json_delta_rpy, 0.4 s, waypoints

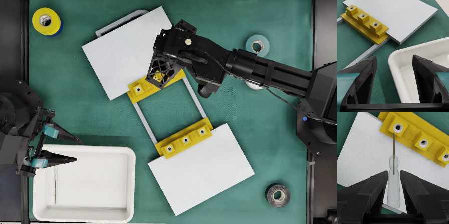R 146 9 172, 1 2 -100, -87 50 0, 10. L -75 230 196, -28 -88 -37, -95 31 -1, 40. Camera 33 20 884, -2 -2 -100, 2 -100 2

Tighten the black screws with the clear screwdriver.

{"right": {"position": {"x": -6.2, "y": 0.5, "z": -11.6}, "rotation": {"roll": -1.6, "pitch": 0.8, "yaw": 0.3}, "grip": 0.00}, "left": {"position": {"x": -0.2, "y": -0.2, "z": 0.6}, "rotation": {"roll": 0.3, "pitch": 0.2, "yaw": 0.0}, "grip": 0.57}}
